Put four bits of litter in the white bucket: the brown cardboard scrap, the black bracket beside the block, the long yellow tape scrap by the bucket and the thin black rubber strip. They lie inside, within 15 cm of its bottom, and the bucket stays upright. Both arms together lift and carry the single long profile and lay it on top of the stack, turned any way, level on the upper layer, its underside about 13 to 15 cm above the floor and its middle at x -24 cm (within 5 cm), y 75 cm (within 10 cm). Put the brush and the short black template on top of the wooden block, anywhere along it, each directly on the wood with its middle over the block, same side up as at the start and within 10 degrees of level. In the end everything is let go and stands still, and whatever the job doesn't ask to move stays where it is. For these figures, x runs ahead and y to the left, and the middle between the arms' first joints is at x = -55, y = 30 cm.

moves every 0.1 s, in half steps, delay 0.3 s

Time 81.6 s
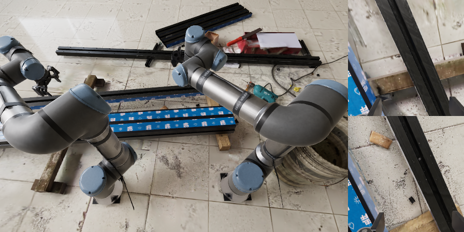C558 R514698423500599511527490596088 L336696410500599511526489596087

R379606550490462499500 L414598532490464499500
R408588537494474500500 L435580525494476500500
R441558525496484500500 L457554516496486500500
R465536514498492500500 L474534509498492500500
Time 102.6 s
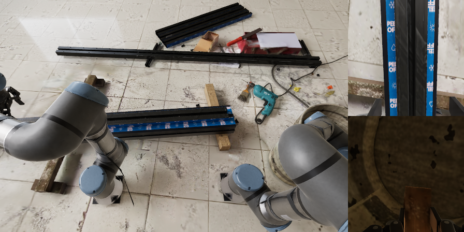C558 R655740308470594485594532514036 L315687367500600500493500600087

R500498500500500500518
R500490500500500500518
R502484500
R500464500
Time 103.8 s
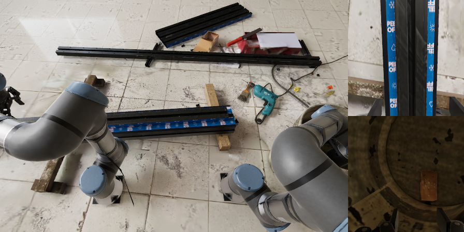C558 R656726308470594484594532514054 L315687367500600500493500600087

R494274538509500484500
R489276552509502482500
R485280565509504480500
R473298591511508481500
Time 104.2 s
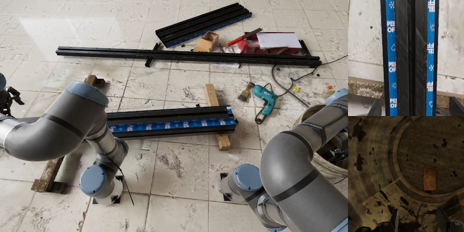C558 R656701311474596486595528515054 L315687367500600500493500600087

R466314614511512481500
R453350646513516481500
R443380669513520481500
R434420691515524483500
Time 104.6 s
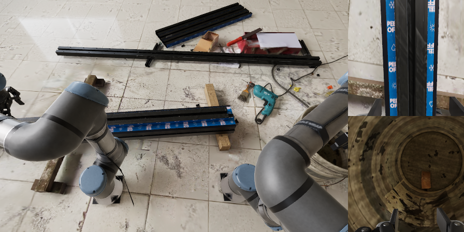C558 R654675318481598490597520514054 L315687367500600500493500600087

R428450705515528483500
R423482714517530485505
R421508718517532485505
R419536716519532487506
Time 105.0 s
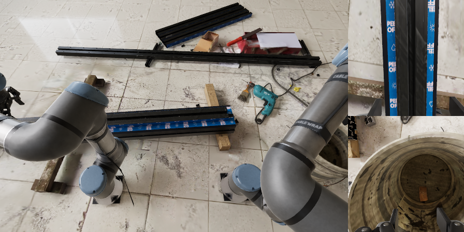C558 R649659337489599497599511507054 L315687367500600500493500600087

R417558712519532487506
R418582704519532487505
R420600696519532489500
R421622686519532489500
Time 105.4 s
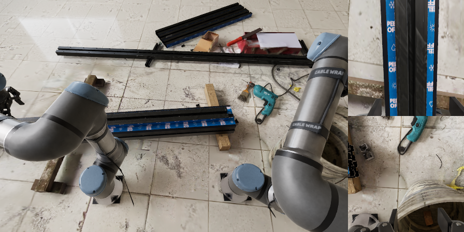C558 R640659363496600505600504495058 L315687367500600500493500600087

R423636676518530491500
R426654664518530491500
R428664655518528491500
R433676643518528493500
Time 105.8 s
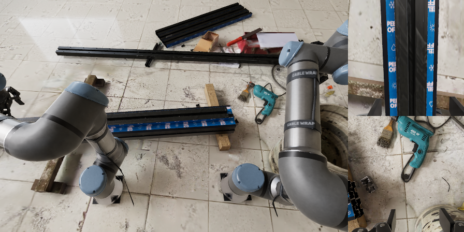C558 R630670387502599512598500482061 L315687367500600500493500600087

R435684635518526493500
R438694625518526493505
R440700617516524493505
R444704609516524495506
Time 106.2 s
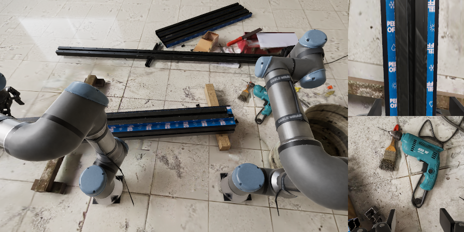C558 R622689406508598519595498470061 L315687367500600500493500600087

R447708603516522495506
R453696592514520497500
R458684584514518497500
R469650565510514497500
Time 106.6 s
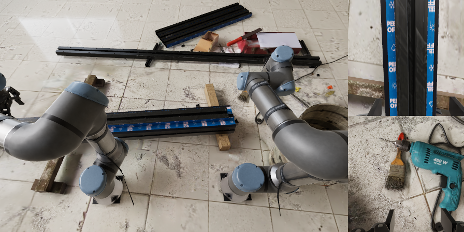C558 R615712421513596525592498460065 L315687367500600500493500600087

R478618549508510498500
R484578531504506498500
R491548518
R496528510
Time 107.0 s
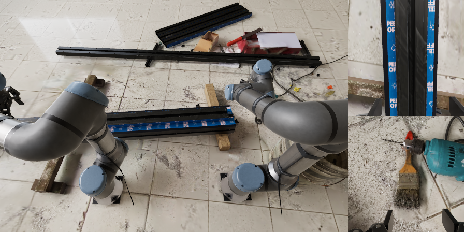C558 R610734432516594530588500453067 L315687367500600500493500600087

R498516504
R498510502
R498506500
hold
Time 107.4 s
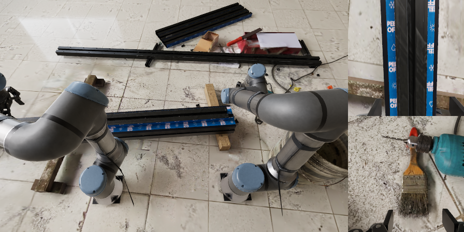C558 R609741435517594531587500451067 L315687367500600500493500600087

hold
hold
hold
hold
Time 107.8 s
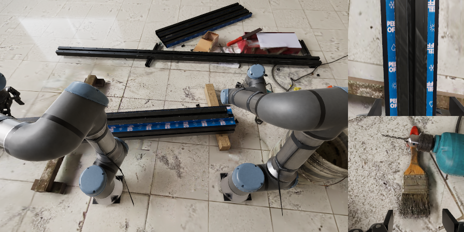C558 R609742435518594531587500451067 L315687367500600500493500600087

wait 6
R502508504
R504516506
R509536514500502500500
R513554521
R517572525
R519582529
R517578527
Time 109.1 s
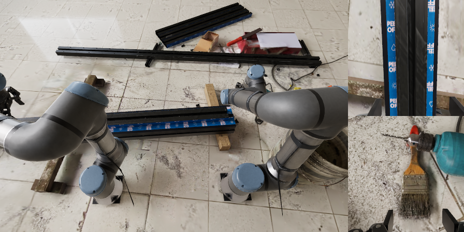C558 R609744436518594531587500451067 L315687367500600500493500600087

R515570523500502500500
R511552517
R507536512
R506522508
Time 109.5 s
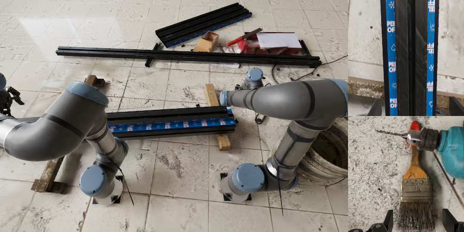C558 R611752439518594530587500450067 L315687367500600500493500600087

R504512504
R502508502500500500460
R500504502500500500460
R500502500500500500460
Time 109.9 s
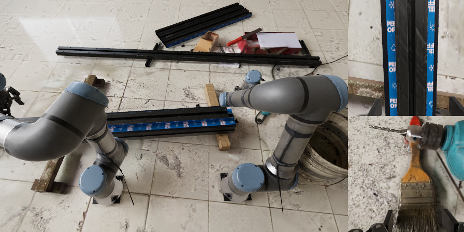C558 R612757440518594530587500450067 L315687367500600500493500600087

hold
R500500500500500500460
R500500500500500500460
R500500500500500500460
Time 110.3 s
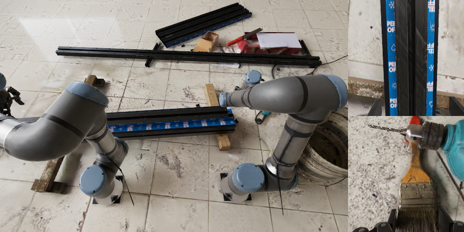C558 R612758441518594530586500450058 L315687367500600500493500600087

R496500502500496500460
R492500502500492500490
R480498507500480500490
R468498508500470502490
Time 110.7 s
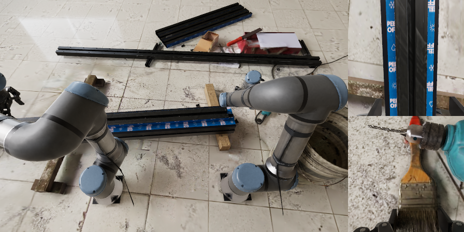C558 R612758441518593531587500450057 L315687367500600500493500600087

R451492514500456500490
R437486517500444500490
R427464516500440500490
R419444514500438500490
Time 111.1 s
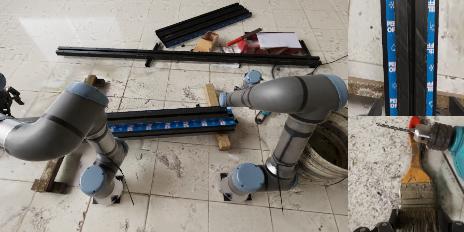C558 R610758441516594532590500456057 L315687367500600500493500600087

R408416507502444500490
R398396501502450500490
R378390490502458500490
R361390481500464500490
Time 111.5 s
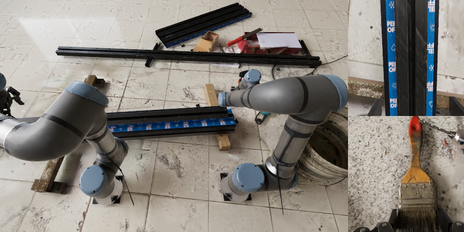C558 R602755443508594534598500478057 L315687367500600500493500600087

R339402472500470500490
R324416465500474500490
R326444463500478500490
R332470462500482500490
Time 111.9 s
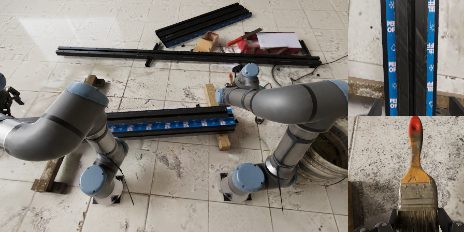C558 R589742443501594535600500497057 L315687367500600500493500600087

R361504467500486500490
R389528472500488500490
R425540480500492500490
R453544488
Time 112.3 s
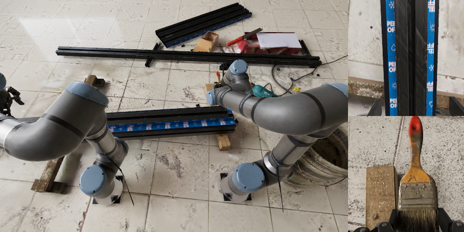C558 R568735439498594535600500506057 L315687367500600500493500600087

R472536493
R486528495
R492516498
R496510498
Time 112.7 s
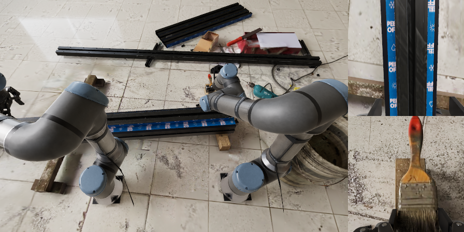C558 R557739436496594535599500510057 L315687367500600500493500600087

R498504498
hold
hold
hold
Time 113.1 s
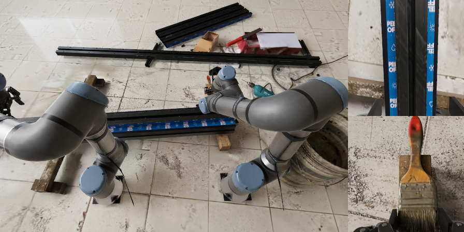C558 R556741436496594535599500511057 L315687367500600500493500600087

R500500500500500500518
R500500500500500500518
R500486498500500500518
R500474494500500500518
R509452482498508504519
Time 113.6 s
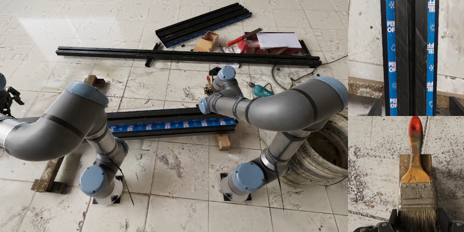C558 R556742436496594535599500511057 L315687367500600500493500600087

R515432471494516510505
R535432448485536519500
R552436428477554527500
R571460409466576534505
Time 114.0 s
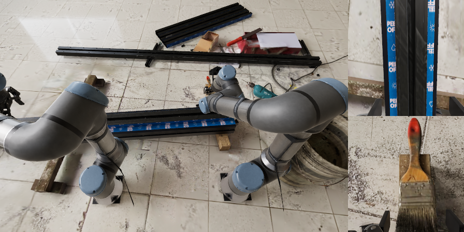C558 R556739435496594535600500510075 L315687367500600500493500600087

R585482394458592538500
R594502383450604538507
R600514377446612537507
R605522369442616533507
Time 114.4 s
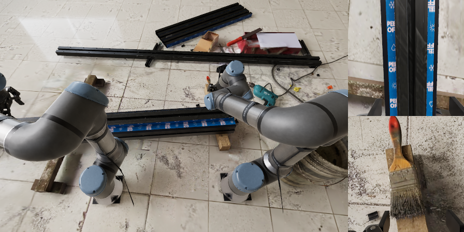C558 R562732427493596528599510489076 L315687367500600500493500600087

R605526365440616529505
R599532373443608523505
R588536380445600517500
R569536405455578512500
